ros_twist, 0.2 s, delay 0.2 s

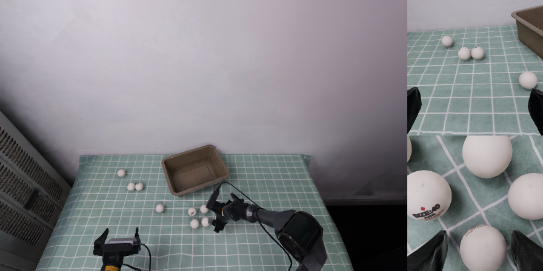R 272 -67 25, 21 18 -96, 86 -50 10, 56. L 174 308 155, 94 7 -34, 3 -99 -10, 100. Camera -79 31 950, 68 -3 -73, -2 -100 2

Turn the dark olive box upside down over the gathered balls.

right_twist: {linear: {x: -0.015, y: -0.024, z: 0.119}, angular: {x: -0.01, y: 0.07, z: -0.10}}
right_gripper: {position: 0.056}
left_twist: {linear: {x: 0.002, y: -0.027, z: -0.014}, angular: {x: -0.19, y: 0.48, z: -0.04}}
left_gripper: {position: 0.045}
